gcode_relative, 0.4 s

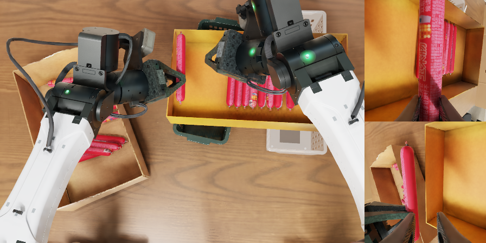R 397 -2 253, 26 64 -72, -5 -74 -67, 21. L 371 69 217, 31 -71 -64, 2 -66 75, 16. Camera 144 -3 875, 21 9 -97, 2 -100 -9

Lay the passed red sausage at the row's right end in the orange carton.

T1 G91 G1 X2.0 Y10.7 Z-3.7 A0.7 B-0.2 C-0.2 S19.4
T2 G91 G1 X0.4 Y-10.7 Z1.0 A-1.3 B-0.4 C-1.3 S9.3
